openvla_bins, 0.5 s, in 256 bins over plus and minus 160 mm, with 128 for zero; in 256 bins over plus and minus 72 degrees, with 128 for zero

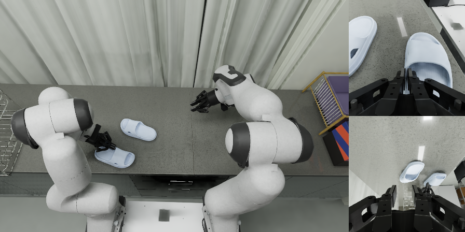R 104 -51 1140, -75 33 57, -3 85 -53, 28. L -350 176 1212, 72 49 50, -19 82 -53, 4. Camera 1182, 1 -51 -86

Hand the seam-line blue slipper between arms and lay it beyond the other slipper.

128 128 128 128 128 128 83 118 117 116 128 127 128 79
